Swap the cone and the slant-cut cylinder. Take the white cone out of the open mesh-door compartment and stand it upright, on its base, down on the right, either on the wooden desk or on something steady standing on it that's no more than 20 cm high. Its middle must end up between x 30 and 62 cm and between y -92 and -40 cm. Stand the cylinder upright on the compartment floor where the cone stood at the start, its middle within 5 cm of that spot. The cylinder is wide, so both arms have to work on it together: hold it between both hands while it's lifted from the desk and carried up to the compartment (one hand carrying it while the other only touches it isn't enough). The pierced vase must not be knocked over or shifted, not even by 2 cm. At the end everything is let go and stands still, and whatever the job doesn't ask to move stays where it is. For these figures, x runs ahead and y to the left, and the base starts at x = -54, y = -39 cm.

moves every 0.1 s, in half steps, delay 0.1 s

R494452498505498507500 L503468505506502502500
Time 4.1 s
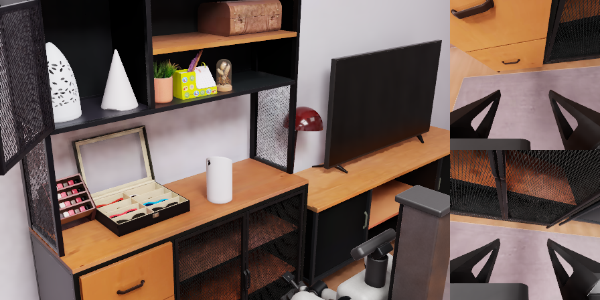C520 R571849739461563567573478564089e641799642 L469856646445568548577519561090e551800562

R490406494508496512500 L511442509512506505500
R487380494511494515500 L512422513516508506500
R494386495511496512500 L513432506513508503500
R493396489508494512500 L515436505513506503500
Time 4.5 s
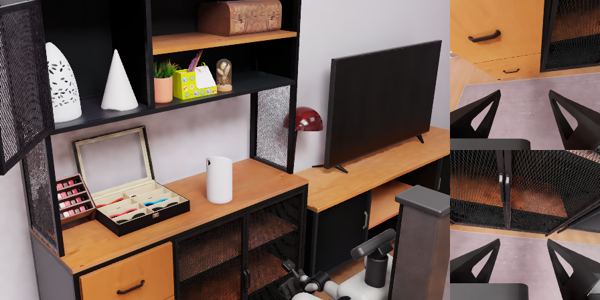C520 R568829738453554570573480565089e644800641 L471843649444561556579518559090e552801559

R492394488507494514500 L512434505513506503500
R491388492508494515500e498500499 L512432508514508502500
R485388490508492515500e493500502 L512430508514508502500
R485388490507494516500 L510430506514508502500
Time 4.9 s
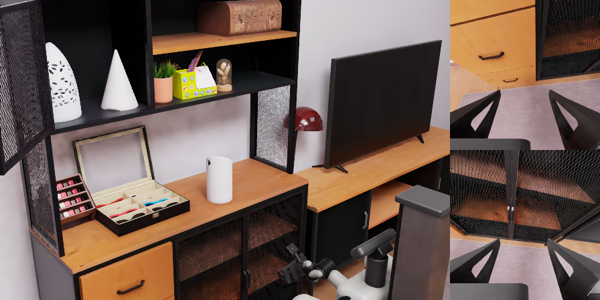C520 R566806736445545571573483567089e646800641 L472827651445553565581515557090e552801555

R484386491507494516500 L513430509514508502500
R481376492507494516500 L512430508514508502500
R479374490505494515500 L513430509516508500500
R478374489503494515500 L512430508516508500500
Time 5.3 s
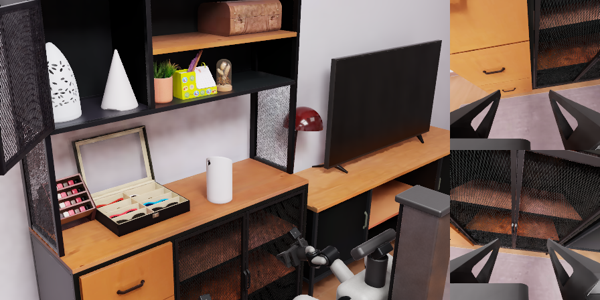C520 R564784734439536571572487568089e643798644 L474812654447544573583511554090e552801553

R478374489503496515500 L513430509514508499500
R476374488501498514500 L515430507514508499500
R476374488500500513500 L513426509514508499500
R479370487499504510500 L512420510514506499500
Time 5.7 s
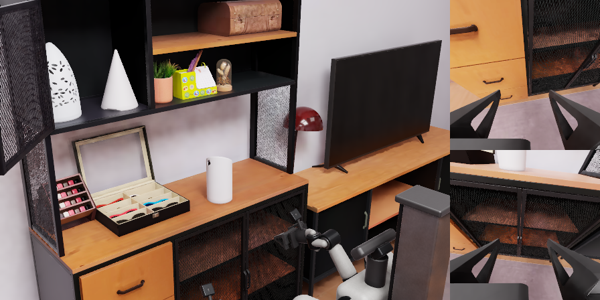C520 R560762731435530570571493570089e634793650 L477798655451537579586506550090e551801553

R479368487499506510500 L512420510514506499500
R476366485498506509500 L515420510513506498500
R476370485497506510500 L516422509513506498500
R478372486498506506500 L515418510511506499500
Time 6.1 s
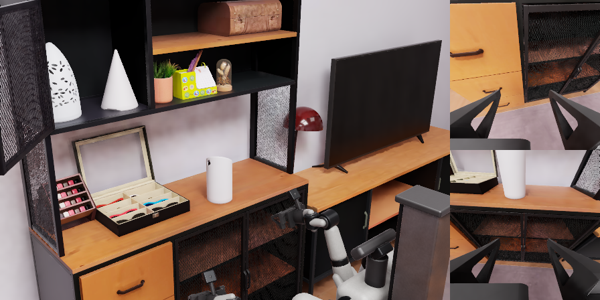C520 R556737728436528572574498567089e619782657 L479783657454531583588503548090e549799556

R480374486 L516420509510506501500
R478372489507502504500 L516420509509506502500
R489418491498504499500 L512446505506504500500e500444482
R485416493502504501500 L512444505506504500500e498438480
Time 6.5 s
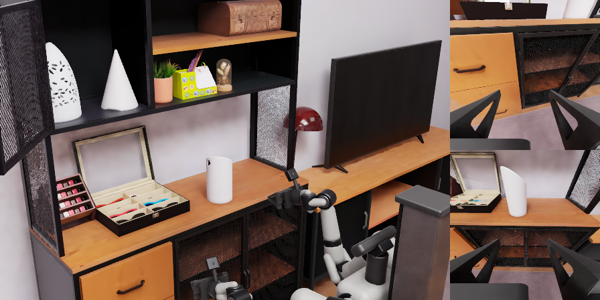C520 R553716726437524574576500565089e610767662 L482768659457525587590501544090e547795559

R490446494 L506464500
R497464492494502495500 L501484498
R491444492498502499500e491438489 L507470501501500498500e511438478
R494450492492504494500e493438486 L506474500e513428472
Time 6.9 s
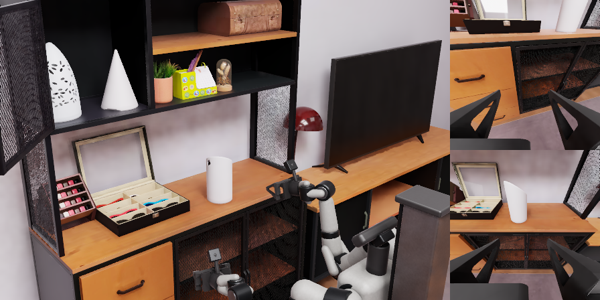C520 R551707726438524575577501564089e607758661 L484761660458522588590500543090e547787556

R486414488500502500500e482416490 L506450502502502501500e513424482
R491436492497502497500e492428488 L503466500e520428483
R497460492492502494500e500442484 L501484498e525430477
R491438489498502496500 L506472500501500498500e521428481
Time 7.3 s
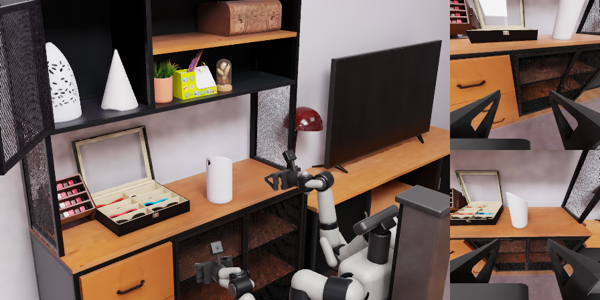C520 R549696724439523576578501563089e605748660 L486753661459519589591500542090e547778553

R497448492494504495500e495434485 L503474497e521428481
R486416488500504500500e482416487 L507448501503500500500e516424487
R491436492497504497500e489428485 L503464500e517426486
R497462492492500494500e502442486 L501482498e520426483
